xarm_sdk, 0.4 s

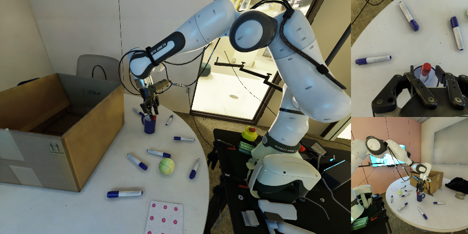R 596 -141 121, -36 11 -93, 32 95 -1, 52. Camera 445 532 553, 4 -85 -53, -98 -13 14
arm.set_servo_cartesian([596.4, -141.1, 120.8, -179.3, -22.3, 161.3])
arm.set_gripper_position(501)

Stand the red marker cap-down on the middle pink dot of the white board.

arm.set_servo_cartesian([594.3, -136.3, 113.8, -179.7, -21.7, 161.5])
